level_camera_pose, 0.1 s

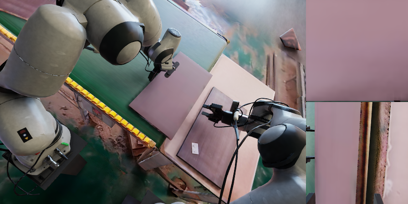R 517 736 378, -74 48 48, 40 88 -25, 67. L 229 794 603, 1 100 0, -58 0 -81, 89. Camera 800, 24 86 45, 96 -27 0
R629684344426548548540588475067 L557698401501600500442500419089

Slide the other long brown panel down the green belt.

R632690347428547551538588473068 L559699399499600500443500418089
